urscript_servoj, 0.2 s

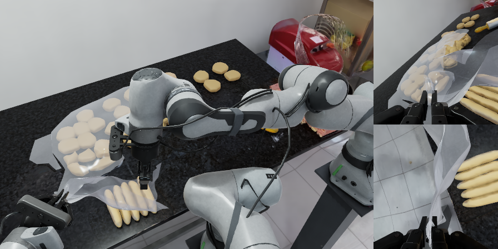R joints 74 78 -153 -5 165 82 6, 184 486 278, -15 20 -97, 91 -36 -21, 10. L joints -21 -79 92 -124 13 110 116, 265 703 273, 75 -55 -37, -66 -62 -42, 9. Camera -327 629 1057, 61 -34 -72, -49 -87 0
servoj([1.2947, 1.3610, -2.6756, -0.0886, 2.8754, 1.4288, 0.1022]) # right
rq_move(227) # right
servoj([-0.3703, -1.3851, 1.5999, -2.1706, 0.2226, 1.9264, 2.0246]) # left
rq_move(229) # left

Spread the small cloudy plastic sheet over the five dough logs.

servoj([1.2985, 1.3628, -2.6536, -0.0851, 2.8642, 1.4270, 0.1006]) # right
rq_move(254) # right
rq_move(255) # left
